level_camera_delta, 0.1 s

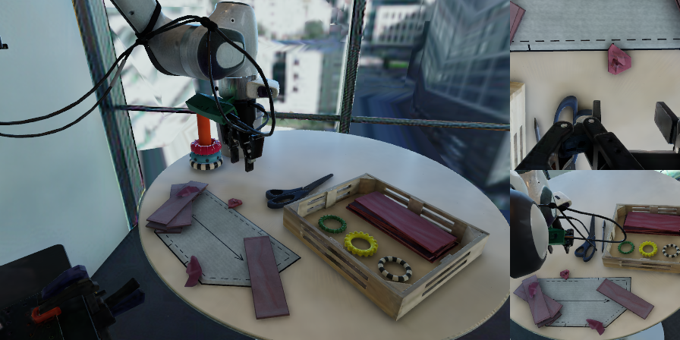R -35 353 689, 0 100 1, -64 0 77, 54. Camera 463, 0 47 88, 100 1 0

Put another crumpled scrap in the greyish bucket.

R490505491499500500499
